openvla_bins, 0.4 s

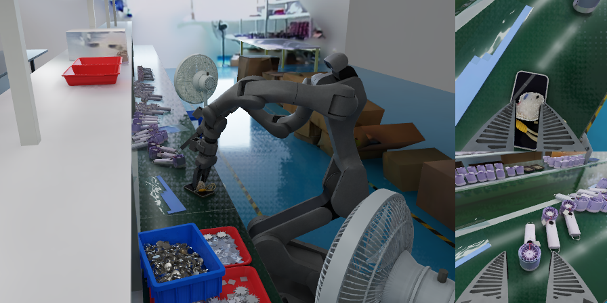R -216 -38 2105, -69 60 41, 26 -33 91, 83. L -131 148 1862, -23 83 51, 63 -27 72, 43. Base. Camera 816, 0 -94 -34

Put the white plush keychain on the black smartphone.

128 128 128 128 128 128 179 128 128 128 128 128 128 152 128 128 128
